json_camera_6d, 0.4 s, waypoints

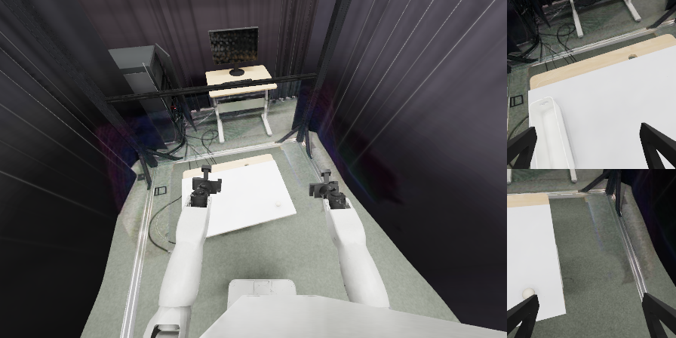R 345 82 848, 8 -24 97, 99 -8 -10, 90. L -226 56 834, -7 -31 95, 99 9 10, 89. Base. Camera 1139, 0 -58 -82
{"right": {"position": [0.345, 0.082, 0.848], "rotation": [-0.105, -0.966, -0.235, 0.991, -0.083, -0.100], "gripper": 0.090}, "left": {"position": [-0.226, 0.056, 0.834], "rotation": [0.117, -0.948, -0.297, 0.991, 0.090, 0.103], "gripper": 0.089}, "base": [0.000, 0.000, 0.000]}

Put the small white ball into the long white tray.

{"right": {"position": [0.345, 0.082, 0.848], "rotation": [-0.105, -0.966, -0.235, 0.991, -0.084, -0.100], "gripper": 0.089}, "left": {"position": [-0.226, 0.056, 0.834], "rotation": [0.117, -0.947, -0.298, 0.991, 0.090, 0.103], "gripper": 0.089}, "base": [0.020, -0.004, -0.020]}
